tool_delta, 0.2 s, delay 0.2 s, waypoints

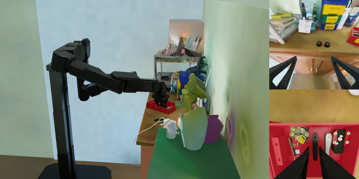R 186 742 1695, 17 96 20, 75 1 -66, 26. L 51 720 2008, 93 35 -8, -8 -2 -100, 99. Camera 761, 0 34 94, 100 0 0

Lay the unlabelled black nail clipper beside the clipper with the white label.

R500500500500500500478 L500500500
